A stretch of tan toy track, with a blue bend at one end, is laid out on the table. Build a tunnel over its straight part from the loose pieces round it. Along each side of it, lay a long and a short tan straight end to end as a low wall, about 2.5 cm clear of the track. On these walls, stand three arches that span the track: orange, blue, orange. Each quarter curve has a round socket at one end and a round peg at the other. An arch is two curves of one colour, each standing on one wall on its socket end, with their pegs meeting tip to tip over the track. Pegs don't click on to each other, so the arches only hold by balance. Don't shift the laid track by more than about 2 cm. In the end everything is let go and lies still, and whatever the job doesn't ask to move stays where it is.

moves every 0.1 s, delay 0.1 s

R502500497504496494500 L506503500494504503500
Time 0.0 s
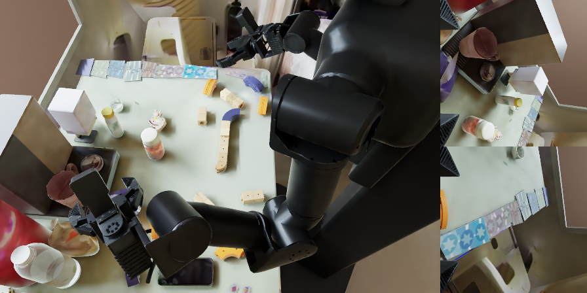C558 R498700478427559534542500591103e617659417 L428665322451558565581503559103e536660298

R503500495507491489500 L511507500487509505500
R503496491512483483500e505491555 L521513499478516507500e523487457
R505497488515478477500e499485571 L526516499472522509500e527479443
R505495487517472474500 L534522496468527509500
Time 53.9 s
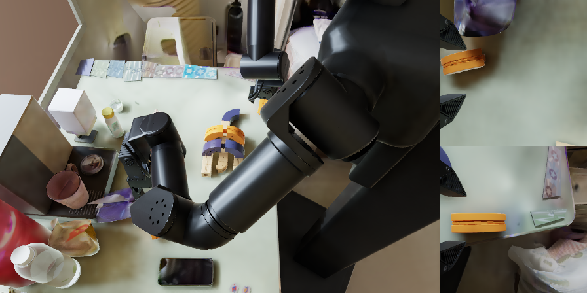C558 R542730445507592538598502479061e537601451 L448726332506598479599497513061e486635292

R503503499 L494513485498489504500
Re506507507 L498507494500495502500
Re507506507 L500503498e505505501
R503501497
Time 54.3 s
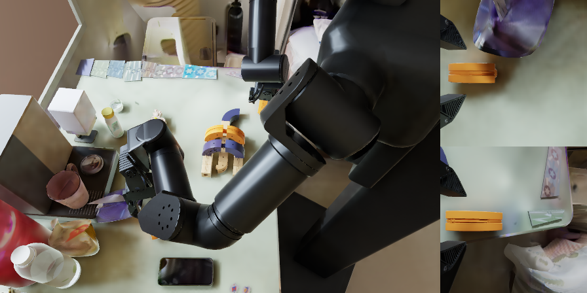C558 R543730445508592539598501479061e538604452 L446729329504597478597501522061e489639293

R502500498 L502501500
hold
hold
hold
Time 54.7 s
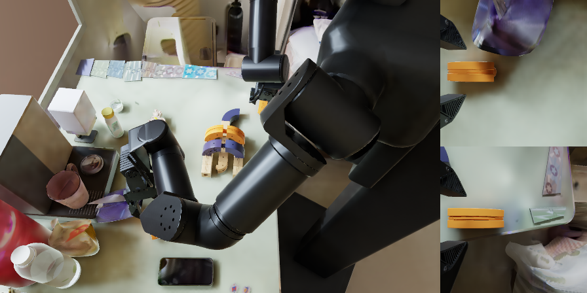C558 R543730445508592539598500479061e539605452 L446730329505597478597500522061e490639293

hold
hold
hold
hold
R500506503 L500507499500500500487
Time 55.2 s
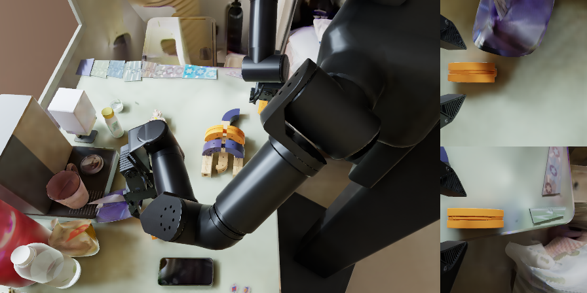C558 R543731445508592538598500479061e540606453 L446730329504597478597501522060e490640293

R500513506 L501513498500500500487
R503521510e512518507 L504523496500500499490
R505526512e515523508 L504529495
R509522507 L505524494
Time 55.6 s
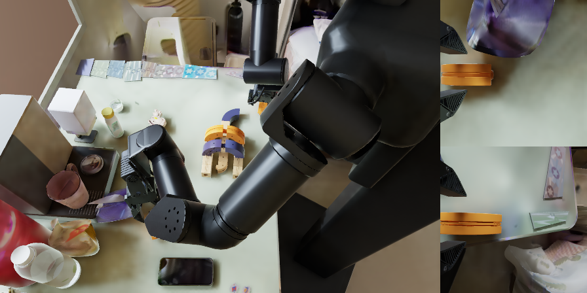C558 R543738448507592539598501480061e541609453 L446737327504597478598501522049e493642294

R506516505 L505517496
R502508504500500500488 L502510499e509509505
R501504502500500500488e509507506 L502505500e508508505
R500502501500500500465e508506507 L505504501500500499474
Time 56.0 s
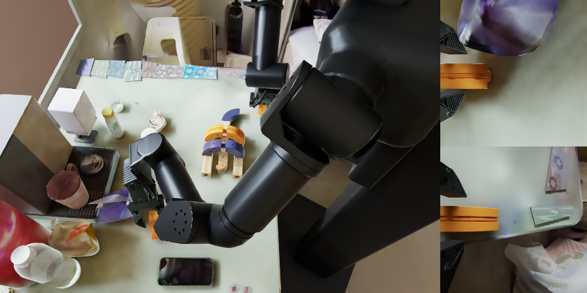C558 R543742450507592539598501480053e544614454 L446741326504597478598501522049e495645295

R504501498499501499471 L503502501500500499474
R501500498499500500480 L501501502500500500481
R500500500500500500491 L501501502500500500491
R501500501500500500491 L501501502500500500491
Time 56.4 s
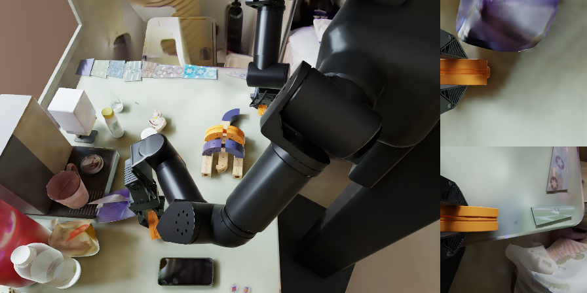C558 R544742449507592538598501479033e545615456 L447741326505597478597501522033e496646296

R501500501500500500491 L501501501500500500491
R501491500 L501493501
R500483499 L501486501
R493471485498507506490 L505474509502510495490
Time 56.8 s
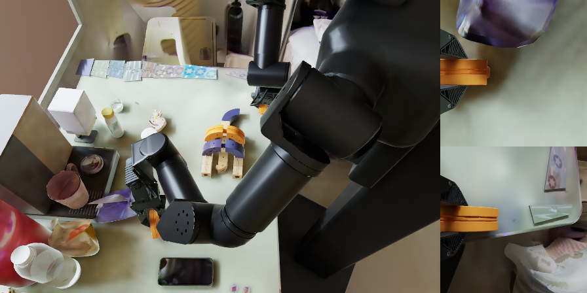C558 R545737449507592538597502478033e548615458 L449738327507597478598497520033e494643293

R488463470497514511490 L510465516503520491490
R483469450494521516490 L514468524506530488490
R480477437491526519490 L519474529509537484490
R481483432489531520490e509511502 L523480530510538483490
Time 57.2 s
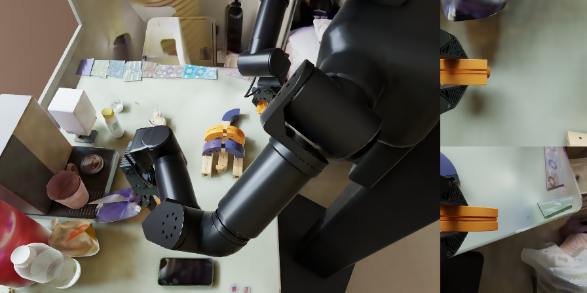C558 R540726433498595532587517455033e552617462 L457728337518597482596478480033e490637289

R479484432489532521490e507509500 L522484530512538484490
R481485438489529518490 L523487531514537485490
R486487436487529516490 L522488530515536485490
R485487435485529515490 L523489531517536485490
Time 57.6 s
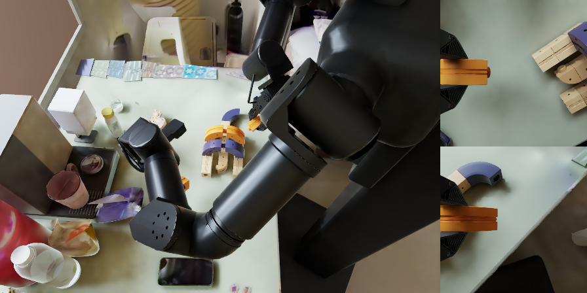C558 R530720406481596521550528418033e557624461 L469723350534593488561468427033e487634289

R487487433484528514490 L523491535518535486490
R482491435483529514490 L526494537520534487490
R481496433481529513490 L529496539521534487490
R476511452484523509490 L528505536518527490490
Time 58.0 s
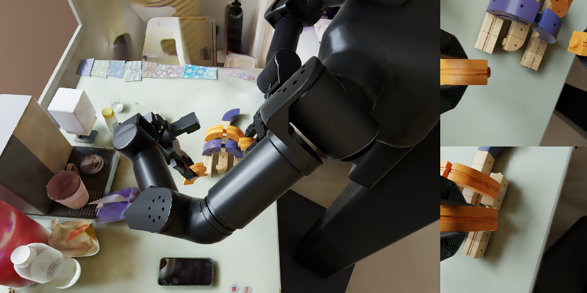C558 R521716380466594509506511401033e564636455 L482721365548587493509487401033e485636299

R473526470487517505490 L527512536514520492490
R476526493494510503490 L520513525507510496490
R486520502499503500490 L512512516502502499490e499502516
R493510504 L504507506e497498506
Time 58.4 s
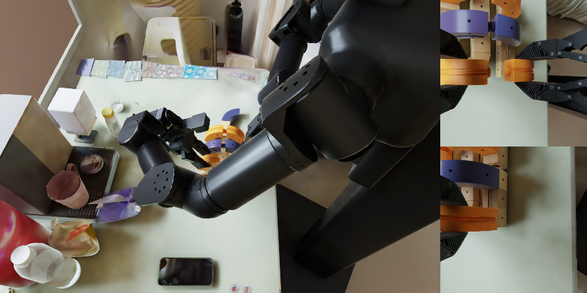C558 R512725374463593504491500400033e567643448 L491726375553584495491500400033e485639311

R497502502 L499502500
L497499501
L498499501
L498499501
L498499501
hold
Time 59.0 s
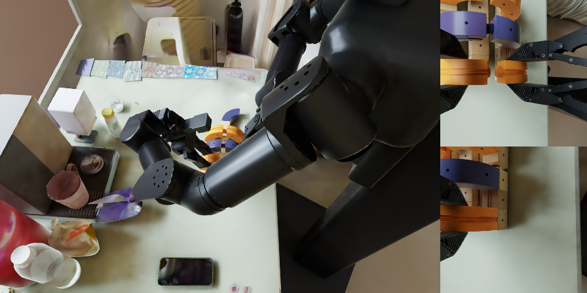C558 R512726374463593504491500400033e566643448 L491727375553585495491500400033e484639312

hold
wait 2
R499502501 L501502501
R498505503 L502505503
R497507505 L502506503
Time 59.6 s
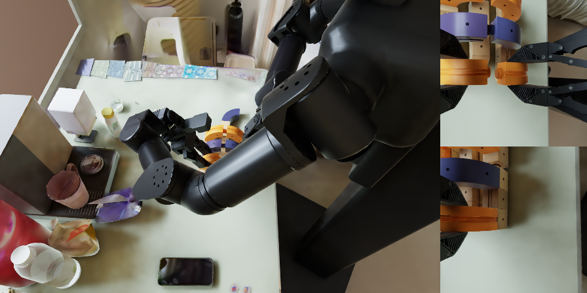C558 R511726374463593503491500400033e566643448 L491727376553585495492500400033e484639312

R498507505 L503506502
R499506503 L502505501
R499505502 L502504500
R500504501 L502503500
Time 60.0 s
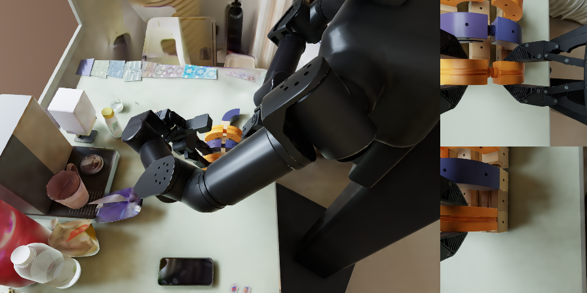C558 R510728375463593504490500400033e566643448 L491729376553585495491500400033e485640313

R500503500 L502502500
R501502499 L502502500
R501502499 L502502499
R501501499500499500514 L501501499500500500514
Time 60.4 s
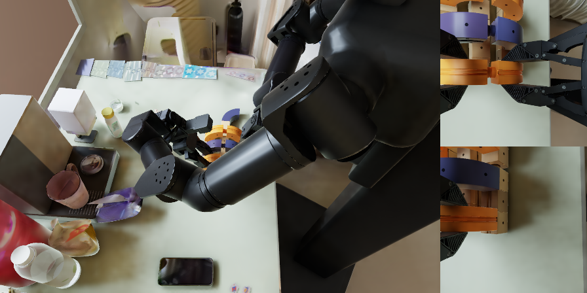C558 R510729375463593504491500400033e567644447 L492729377553585495491500400034e485640314

R501501500500499500509e505503499 L501501499500500500509
R501501500500500500507e505504499 L501501499499500500507
L501501499
hold
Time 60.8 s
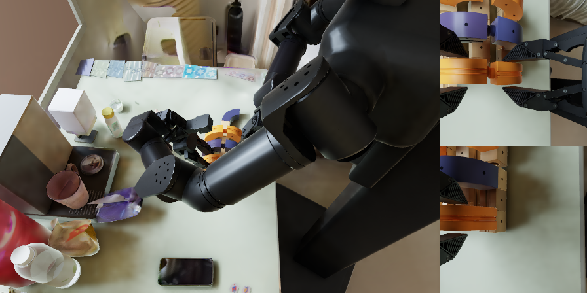C558 R510729375463593503491500400041e567644447 L492729377553585495492500400041e485640314

hold
hold
R501494501 L498495500
R503488500 L495489500
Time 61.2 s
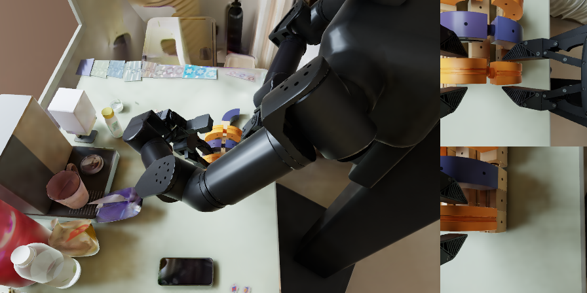C558 R510728376463593504491501400041e567644448 L492729376553585494491499400041e485639313

R505478498 L490479501
R507472498 L485472502
R508463498 L481464503
R510457498 L478459503e483479491
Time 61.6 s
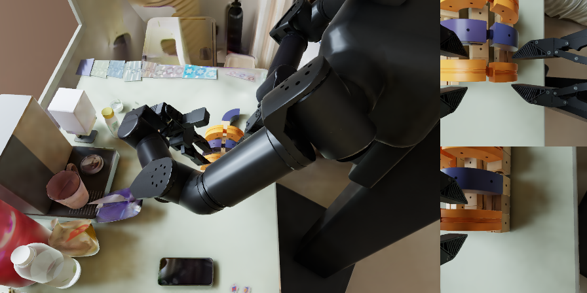C558 R514718375464593504490501400041e569642452 L489719377554584494491499400041e482636312

R511457514499499501540 L479459521501500501540e482479508
R512461532499499501540 L481462536501501502540
R508472536500500501540 L489472540502501502540
R504480528500501501534 L493481532501500501534
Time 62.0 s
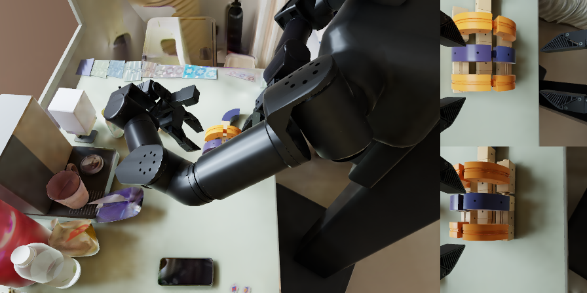C558 R519702386463593504491500400085e572637460 L483704388553585495491499400085e477631317

R502490514500500500523 L496490517500500500522e494490514
R499496504500500500513 L497495508501500500513e494491505
L495498500
L496499499
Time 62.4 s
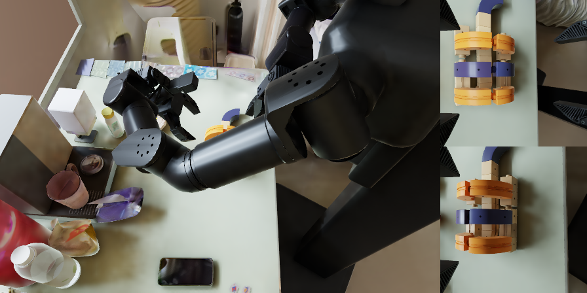C558 R519701389463593504491501400103e574634464 L482703391553584495491500400103e476629321

L498499500
L498499501
L498499500
hold
hold
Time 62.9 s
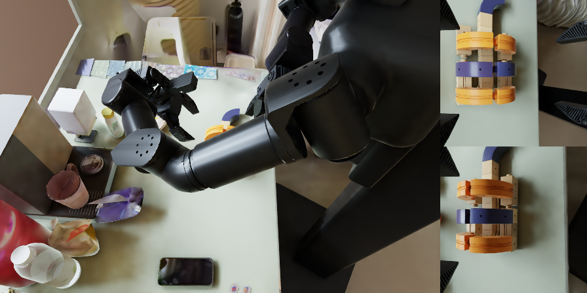C558 R519701388463593504491500400103e574634464 L482703391553585495491500400103e476628321

hold
hold
hold
hold
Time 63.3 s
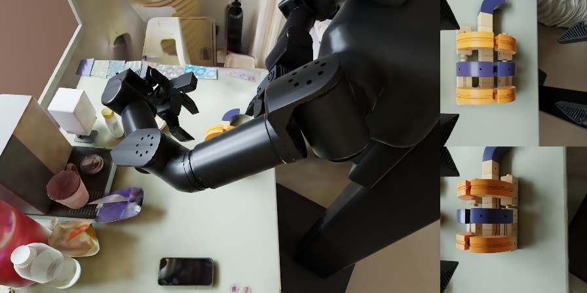C558 R519701388463593504491500400103e574634464 L482703391553585495491500400103e476628321

hold
hold
hold
hold
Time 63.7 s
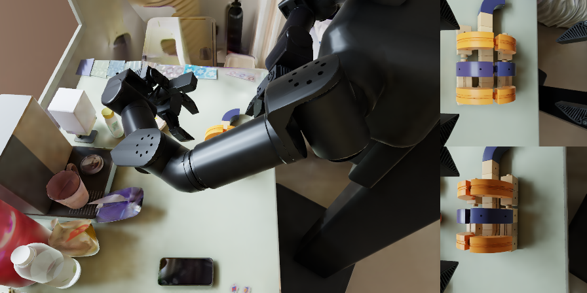C558 R519701388463593504491500400103e574634464 L482703391553585495491500400103e476628321

hold
hold
hold
hold
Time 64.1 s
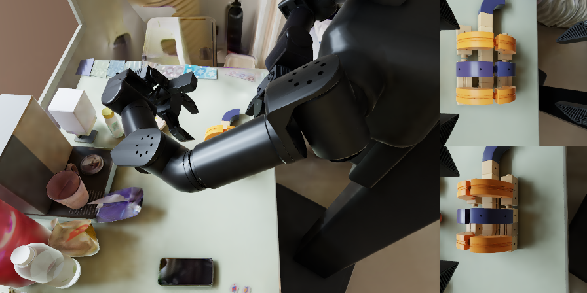C558 R519701388463593504491500400103e574634464 L482703391553585495491500400103e476628321

done
